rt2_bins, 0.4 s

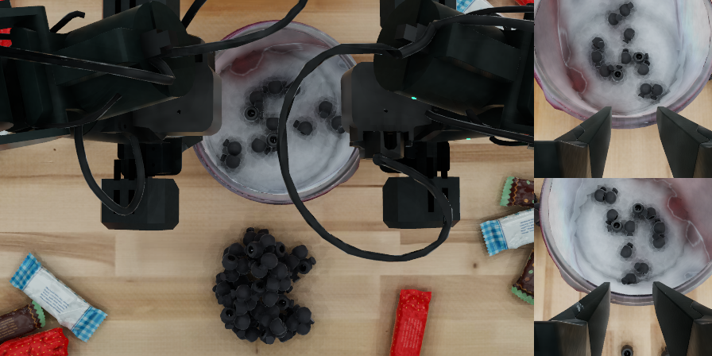R 64 -94 105, -1 47 -88, 100 1 -1, 28. L 64 60 105, -1 -48 -88, -100 0 1, 30. Camera 2 -1 713, 2 -1 -100, 0 -100 1

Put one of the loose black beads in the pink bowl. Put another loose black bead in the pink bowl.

0 128 116 124 118 129 128 165 127 146 126 138 129 128 156
